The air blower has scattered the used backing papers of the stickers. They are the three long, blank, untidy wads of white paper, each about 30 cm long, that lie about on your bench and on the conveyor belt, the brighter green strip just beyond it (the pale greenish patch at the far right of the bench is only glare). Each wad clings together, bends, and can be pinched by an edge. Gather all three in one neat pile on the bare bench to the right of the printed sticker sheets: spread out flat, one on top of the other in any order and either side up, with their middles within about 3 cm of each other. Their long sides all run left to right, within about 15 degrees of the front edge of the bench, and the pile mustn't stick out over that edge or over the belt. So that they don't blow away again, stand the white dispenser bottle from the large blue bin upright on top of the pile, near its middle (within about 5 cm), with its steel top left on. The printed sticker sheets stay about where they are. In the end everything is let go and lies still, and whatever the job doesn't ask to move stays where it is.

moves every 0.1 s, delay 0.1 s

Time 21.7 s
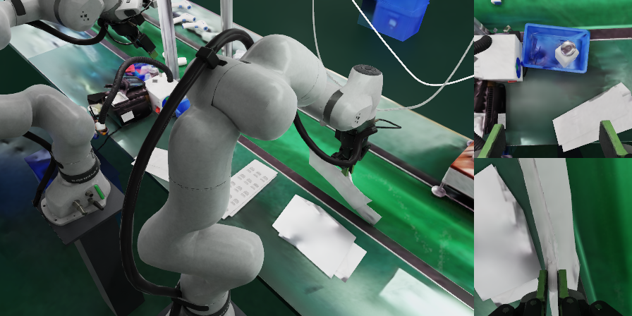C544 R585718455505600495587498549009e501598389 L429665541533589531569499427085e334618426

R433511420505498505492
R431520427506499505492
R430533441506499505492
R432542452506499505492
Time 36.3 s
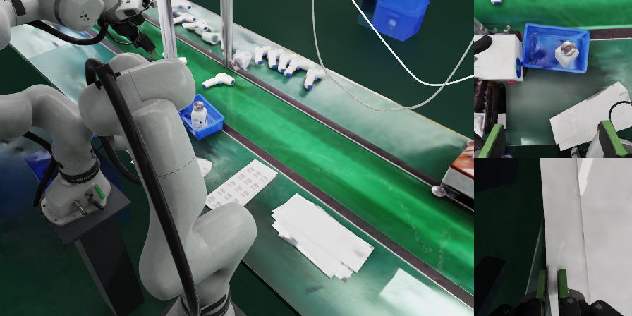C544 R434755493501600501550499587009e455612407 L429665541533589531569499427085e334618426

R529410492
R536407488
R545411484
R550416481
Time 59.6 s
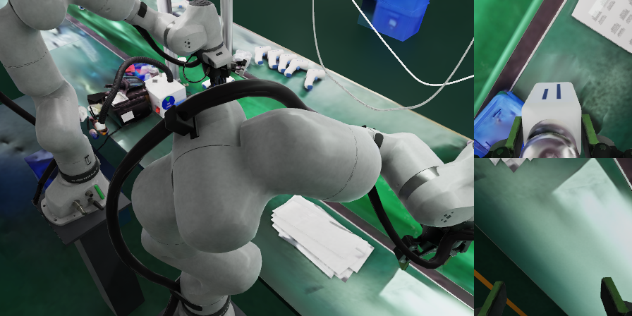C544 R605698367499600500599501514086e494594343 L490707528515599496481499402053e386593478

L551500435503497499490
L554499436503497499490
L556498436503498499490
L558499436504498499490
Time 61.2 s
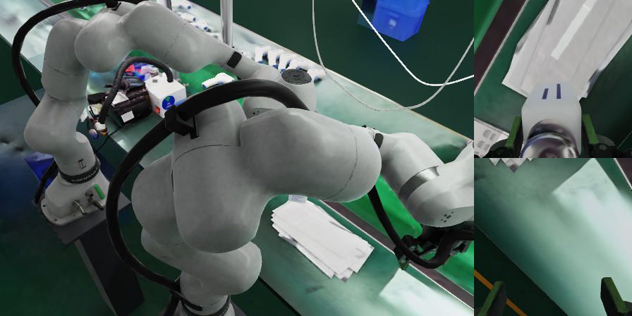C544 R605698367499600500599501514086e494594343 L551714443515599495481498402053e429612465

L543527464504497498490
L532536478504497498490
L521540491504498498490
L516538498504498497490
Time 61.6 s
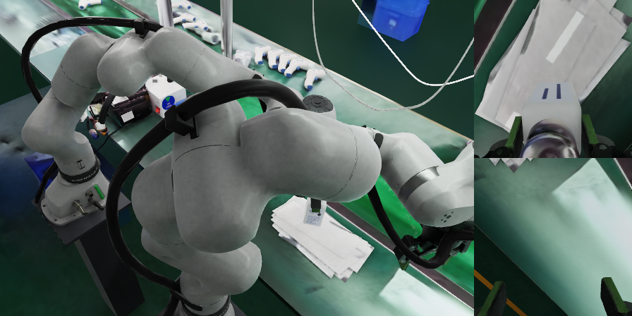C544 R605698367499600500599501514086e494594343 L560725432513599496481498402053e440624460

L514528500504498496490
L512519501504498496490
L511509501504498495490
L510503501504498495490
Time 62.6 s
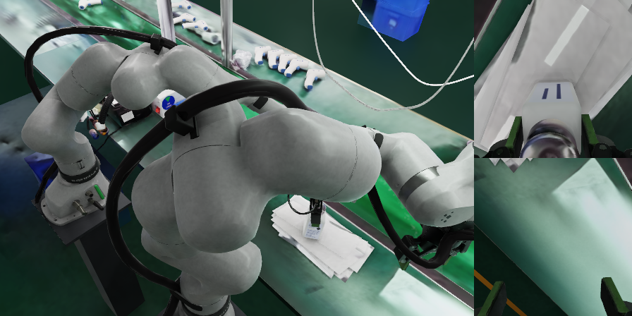C544 R605698367499600500599501514086e494594343 L562739431512599496482498402053e445632459

L507494500503499496490
L504494498502499497490
L501495498
L499497500
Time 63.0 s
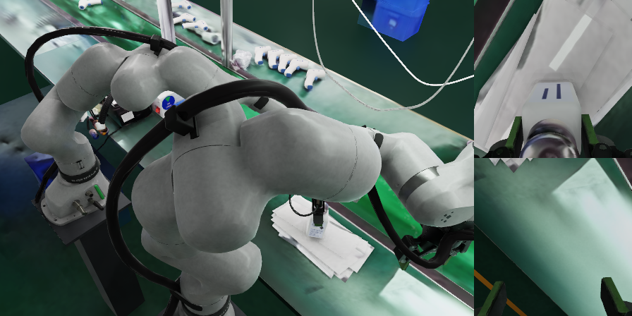C544 R605698367499600500599501514086e494594343 L564739431516599499483501402053e445632459

L498498502
L498498503
L498498502
L498498501
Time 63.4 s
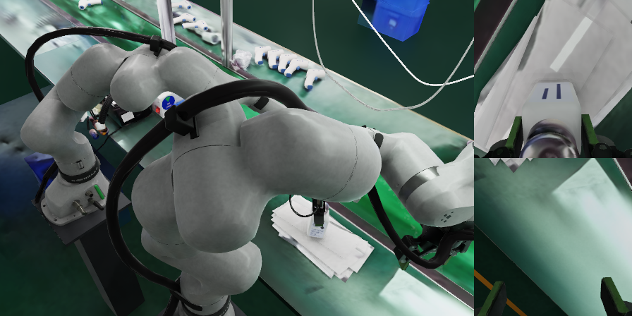C544 R605698367499600500599501514086e494594343 L564738431516599499483502401053e445632458

L498498500
L497498500
L497499500
L497500500
L497500500
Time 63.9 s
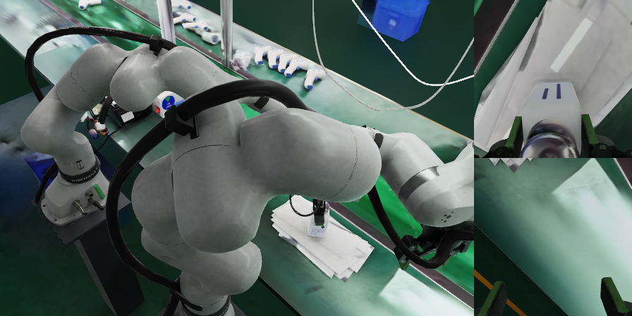C544 R605698367499600500599501514086e494594343 L565738431517599499483502401053e445632458

L497501500
L497501500
L497501500
L497500500
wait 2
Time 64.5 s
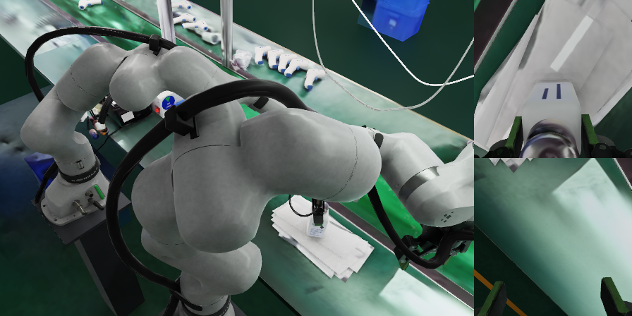C544 R605698367499600500599501514086e494594343 L564738431516599499483502401053e445632458

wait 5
L501503499
L501506499
L501507500
L502508500
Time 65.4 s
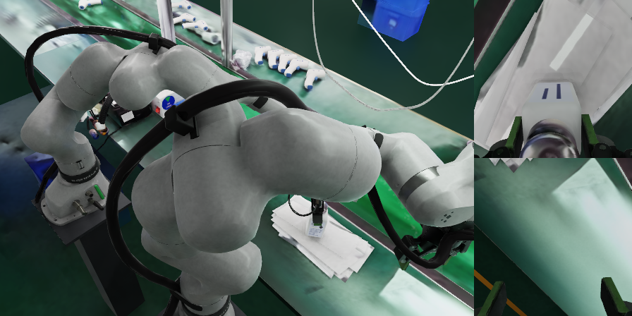C544 R605698367499600500599501514086e494594343 L563738431516599499483502401053e445631458

L503507499
L504506499
L505505499500500499532
L505505499500500499532
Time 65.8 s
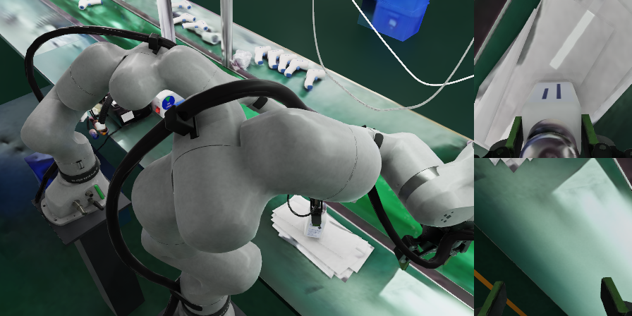C544 R605698367499600500599501514086e494594343 L562739432515599499483502401053e445631458

L505504499500500499532
L504505499500500500524
L503505499500500500515
L503505500500500500506
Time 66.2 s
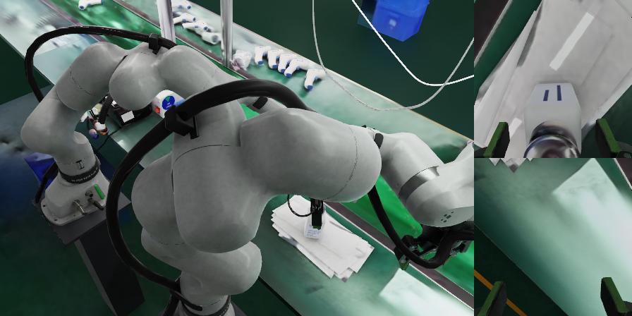C544 R605698367499600500599501514086e494594343 L563739431516599499483502401079e445631458

L503498500
L502491500
L499475500
L496461500
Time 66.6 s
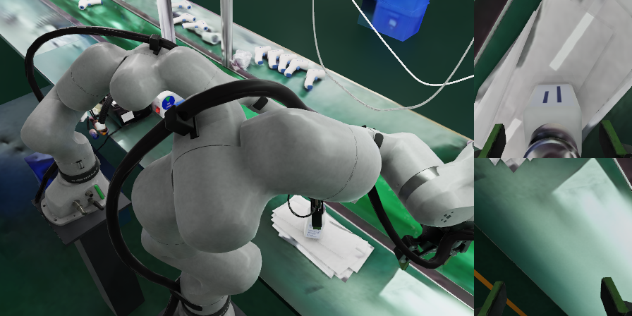C544 R605698367499600500599501514086e494594343 L563739431516599499483502401085e445631458

L489441500
L483426501
L474417503
L466415506
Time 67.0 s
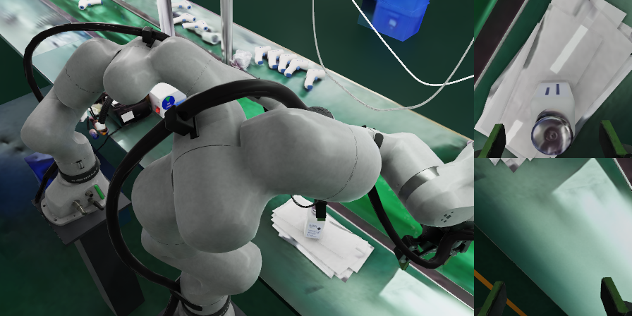C544 R605698367499600500599501514086e494594343 L565728431518598499483502401085e442628459

L461427508500500503500
L457440509500500504500
L460460507499500504500
L465474506499500504500
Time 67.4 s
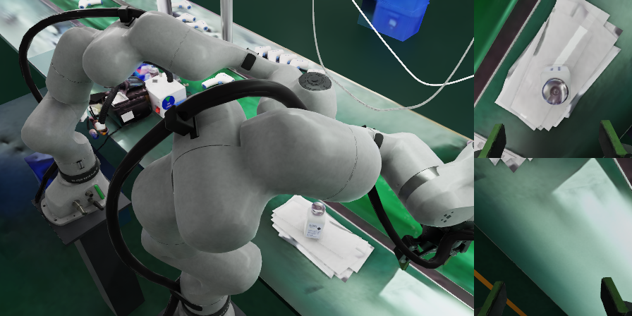C544 R605698367499600500599501514086e494594343 L559703432519598500483503401085e433616460

L472487503499500504500
L478495502499500504500
L482498501498500504500
L484499500498500503500
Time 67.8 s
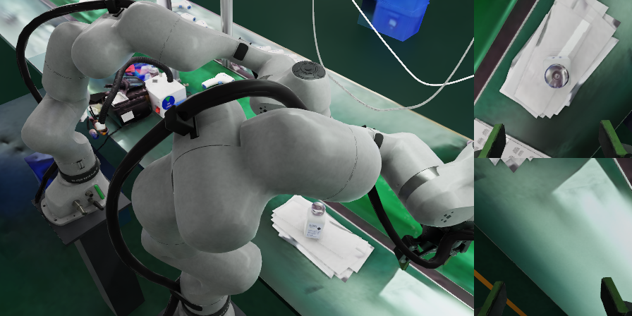C544 R605698367499600500599501514086e494594343 L555698433519598501483504401085e429612461

L485498500498500503500
L485497500498501503500
L487496500
L490496501
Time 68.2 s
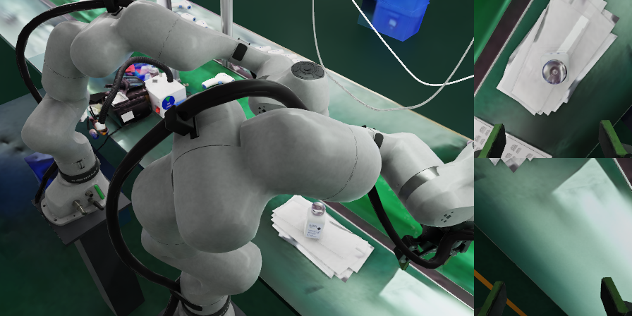C544 R605698367499600500599501514086e494594343 L553699433517599499483502401085e428611461

L494497501
L498499500
hold
L502502499
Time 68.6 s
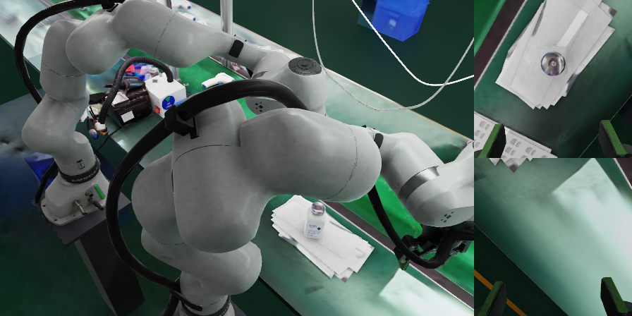C544 R605698367499600500599501514086e494594343 L551697433516599499483502402085e426610462

L502502500
L503501500
L503501500
L503501500
L503501499
L503501499
L503501499
L503501499
L503501499
L503500499
L503500499
L503499499
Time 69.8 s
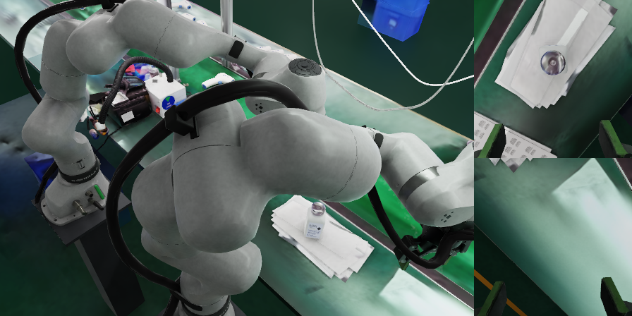C544 R605698367499600500599501514086e494594343 L551698433515599499483501402085e426610462

L503499499
L502499499
hold
hold
hold
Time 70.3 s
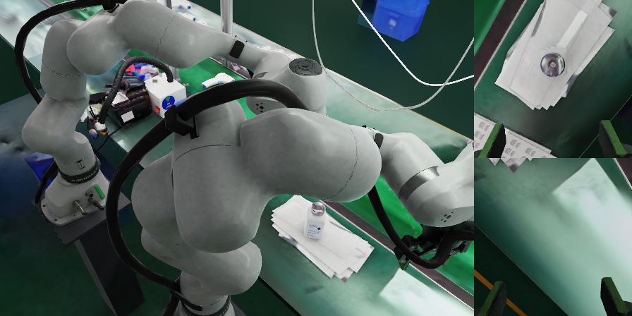C544 R605698367499600500599501514086e494594343 L551698433516599499482501402085e427610462

hold
hold
hold
hold
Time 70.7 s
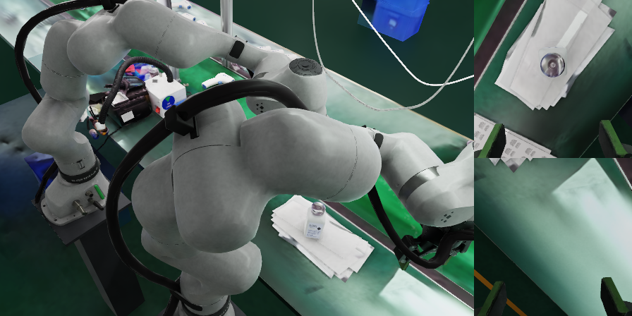C544 R605698367499600500599501514086e494594343 L551698433516599499482501402085e427610462

hold
hold
hold
hold
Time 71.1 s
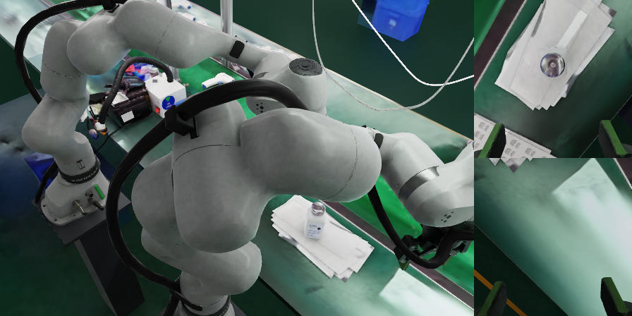C544 R605698367499600500599501514086e494594343 L551698433516599499482501402085e427610462

hold
hold
hold
hold
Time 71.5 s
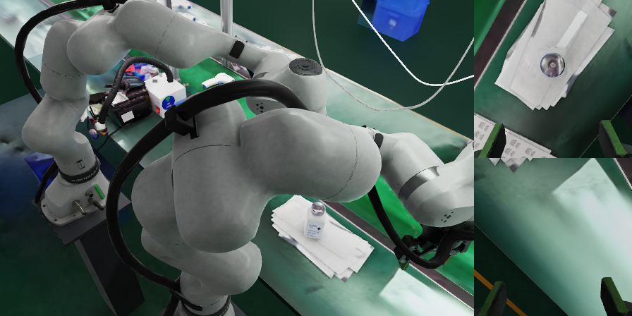C544 R605698367499600500599501514086e494594343 L551698433516599499482501402085e427610462

done
